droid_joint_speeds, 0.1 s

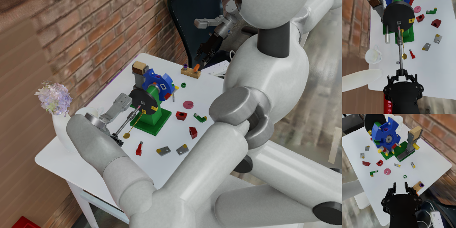R joints 91 104 -113 -115 49 18 43, 328 -308 164, 36 55 -75, 83 -56 -2, 31. L joints -51 71 62 -100 -20 11 -58, 416 236 155, 22 -52 -83, -97 -1 -25, 22. Camera -76 710 983, 32 -60 -73, -88 -47 0

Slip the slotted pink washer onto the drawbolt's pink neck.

[-0.01, 0.04, -0.03, 0.03, 0.05, 0.00, -0.01, 0.54, 0.00, 0.00, 0.00, 0.00, 0.00, 0.00, 0.00, 1.00]
